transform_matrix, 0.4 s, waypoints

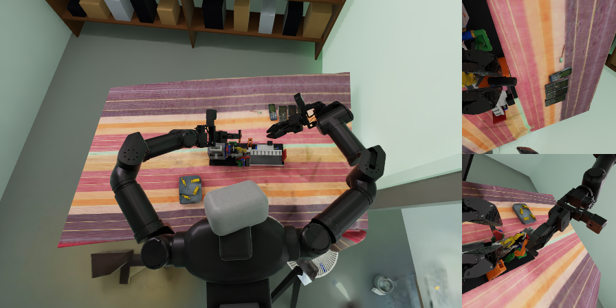R 477 -192 264, -13 86 -50, 83 -18 -52, 31. L 507 -49 184, 26 -73 -64, -36 -68 63, 15. Camera 66 0 1286, 30 0 -96, -5 -100 -2
right matrix: 0.536 0.834 -0.128 0.477 0.482 -0.178 0.858 -0.192 0.693 -0.522 -0.497 0.264; gripper: 0.031
left matrix: 0.896 -0.363 0.257 0.507 -0.069 -0.684 -0.726 -0.049 0.440 0.633 -0.638 0.184; gripper: 0.015

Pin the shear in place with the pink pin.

right matrix: 0.229 0.964 -0.134 0.506 0.692 -0.065 0.719 -0.200 0.685 -0.257 -0.682 0.155; gripper: 0.032
left matrix: 0.896 -0.363 0.257 0.507 -0.068 -0.684 -0.726 -0.049 0.440 0.633 -0.638 0.185; gripper: 0.000
